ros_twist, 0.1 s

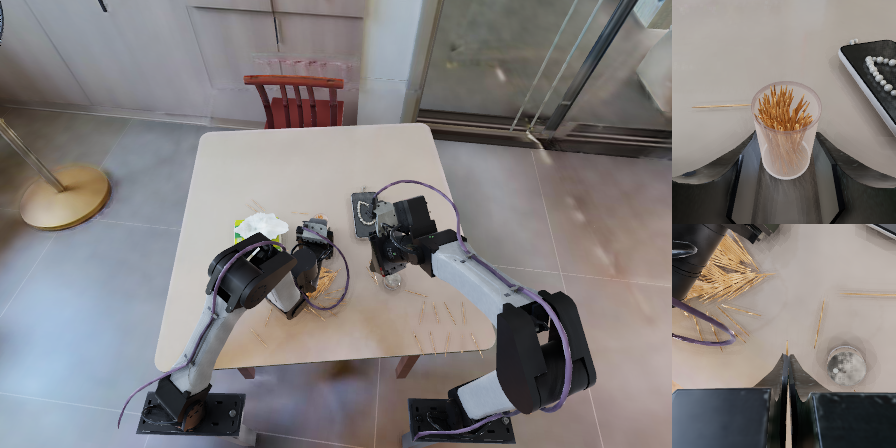R 311 -102 98, 38 51 -77, 55 -80 -25, 1. L 459 33 27, 99 -14 1, -14 -99 -1, 41. Camera -101 -18 869, 57 1 -82, 2 -100 1

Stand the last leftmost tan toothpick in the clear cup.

right_twist: {linear: {x: 0.187, y: 0.129, z: 0.039}, angular: {x: 0.54, y: -0.68, z: 0.76}}
right_gripper: {position: 0.000}
left_twist: {linear: {x: 0.000, y: 0.000, z: 0.000}, angular: {x: 0.00, y: 0.00, z: 0.00}}
left_gripper: {position: 0.033}
